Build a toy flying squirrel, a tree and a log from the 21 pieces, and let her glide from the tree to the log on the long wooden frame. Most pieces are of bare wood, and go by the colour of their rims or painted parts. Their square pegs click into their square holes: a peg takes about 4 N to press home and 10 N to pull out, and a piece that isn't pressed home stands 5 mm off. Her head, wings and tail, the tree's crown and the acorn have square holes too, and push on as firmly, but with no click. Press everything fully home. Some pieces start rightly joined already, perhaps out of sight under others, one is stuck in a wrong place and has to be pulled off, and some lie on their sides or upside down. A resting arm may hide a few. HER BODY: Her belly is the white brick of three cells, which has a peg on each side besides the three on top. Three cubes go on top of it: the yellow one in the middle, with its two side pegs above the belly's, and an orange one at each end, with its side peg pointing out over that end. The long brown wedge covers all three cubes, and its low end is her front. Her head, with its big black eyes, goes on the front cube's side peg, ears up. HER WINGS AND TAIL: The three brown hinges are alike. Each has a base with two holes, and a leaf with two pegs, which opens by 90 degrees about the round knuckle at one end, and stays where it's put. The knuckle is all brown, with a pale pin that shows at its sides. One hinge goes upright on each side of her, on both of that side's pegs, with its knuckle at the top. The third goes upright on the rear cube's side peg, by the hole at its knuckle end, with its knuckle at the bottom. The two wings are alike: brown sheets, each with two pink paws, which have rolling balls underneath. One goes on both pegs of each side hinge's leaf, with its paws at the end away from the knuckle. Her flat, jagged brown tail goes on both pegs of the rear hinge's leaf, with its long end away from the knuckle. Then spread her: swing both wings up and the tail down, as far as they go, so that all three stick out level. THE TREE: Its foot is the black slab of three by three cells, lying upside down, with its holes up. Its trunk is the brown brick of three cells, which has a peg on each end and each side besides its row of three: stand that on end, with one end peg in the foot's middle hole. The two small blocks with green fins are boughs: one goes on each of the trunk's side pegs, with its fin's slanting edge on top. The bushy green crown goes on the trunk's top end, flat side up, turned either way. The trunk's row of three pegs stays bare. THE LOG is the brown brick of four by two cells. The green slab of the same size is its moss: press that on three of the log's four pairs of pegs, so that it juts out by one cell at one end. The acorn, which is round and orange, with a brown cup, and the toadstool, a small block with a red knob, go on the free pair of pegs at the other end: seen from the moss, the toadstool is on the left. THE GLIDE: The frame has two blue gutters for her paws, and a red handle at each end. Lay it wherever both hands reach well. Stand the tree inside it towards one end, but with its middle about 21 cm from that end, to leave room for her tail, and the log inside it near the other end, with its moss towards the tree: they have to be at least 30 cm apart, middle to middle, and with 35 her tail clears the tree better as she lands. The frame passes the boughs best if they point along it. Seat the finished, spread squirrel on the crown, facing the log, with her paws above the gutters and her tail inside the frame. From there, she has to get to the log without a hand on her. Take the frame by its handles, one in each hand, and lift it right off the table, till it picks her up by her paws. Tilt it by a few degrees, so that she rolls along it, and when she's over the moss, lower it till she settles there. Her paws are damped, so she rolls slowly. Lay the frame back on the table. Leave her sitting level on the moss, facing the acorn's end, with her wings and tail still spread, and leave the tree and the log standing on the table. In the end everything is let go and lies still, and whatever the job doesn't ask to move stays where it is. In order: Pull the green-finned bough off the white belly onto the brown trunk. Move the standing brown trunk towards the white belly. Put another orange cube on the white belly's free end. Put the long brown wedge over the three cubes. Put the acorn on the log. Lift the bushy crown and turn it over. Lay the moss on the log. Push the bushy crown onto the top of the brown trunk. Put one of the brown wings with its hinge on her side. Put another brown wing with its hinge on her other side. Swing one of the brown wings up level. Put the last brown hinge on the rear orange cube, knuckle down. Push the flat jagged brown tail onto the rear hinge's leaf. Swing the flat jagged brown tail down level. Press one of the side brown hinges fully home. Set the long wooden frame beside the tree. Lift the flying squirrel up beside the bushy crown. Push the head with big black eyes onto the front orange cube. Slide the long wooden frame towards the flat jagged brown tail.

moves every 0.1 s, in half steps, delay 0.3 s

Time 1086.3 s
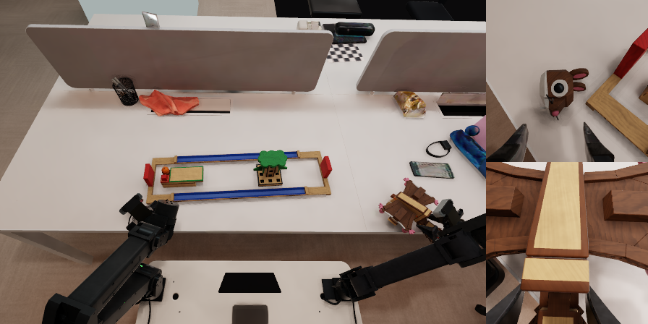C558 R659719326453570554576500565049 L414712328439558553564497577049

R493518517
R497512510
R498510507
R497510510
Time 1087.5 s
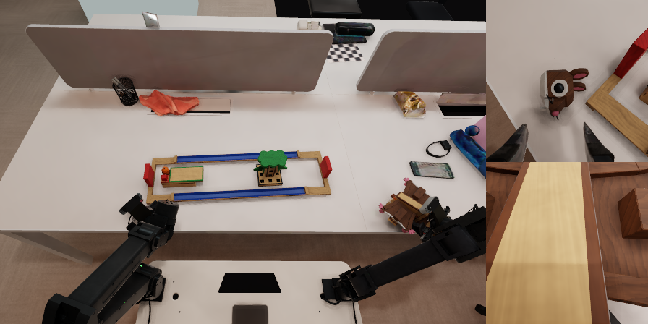C558 R656725331454571554576500565049 L414712328439558553564497577049

hold
R501502502500502500460 L485514512500500500514
R501502502500502500460 L472528524500500500514
R500500500500500500465 L469534534499502498508
R500502500500500500470 L474528536
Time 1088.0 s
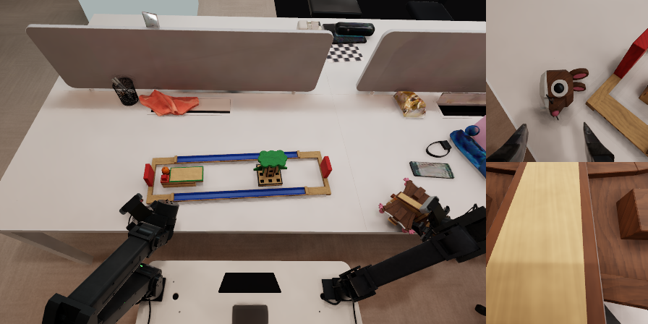C558 R656725331454571554577500564036 L412713328438558552563498578055

R500502500500500500470 L484516529504506499500
R500502500500500500470 L489514525504506499500
L489516523
L488516521
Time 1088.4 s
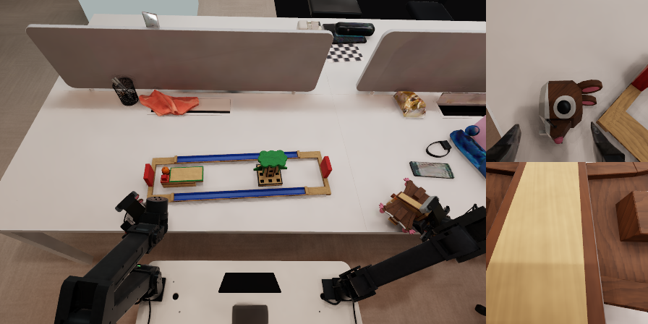C558 R656725331455570555577500564031 L407718332437559551562498578062

L491512518
L496506514
L498506511
L498508511
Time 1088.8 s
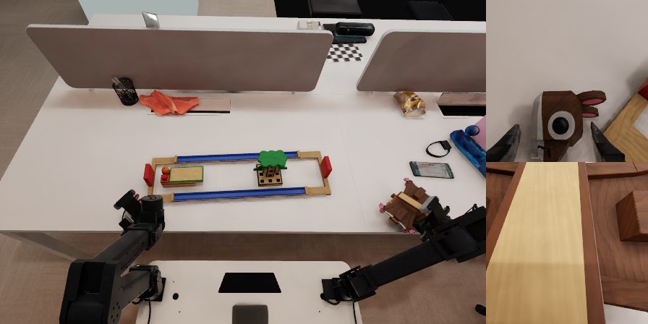C558 R656725331455570555577500564031 L403721336437558552562498578062

L496510512
L496510512
L497508510
L499504509
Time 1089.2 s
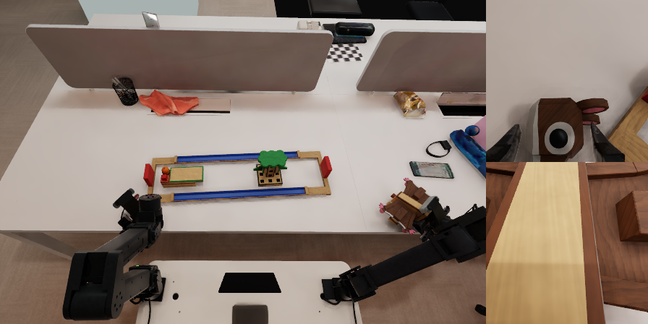C558 R656725331455570555577500564031 L402722337437558552563498578062

L503502508
L504502505
L504502505
L504500505
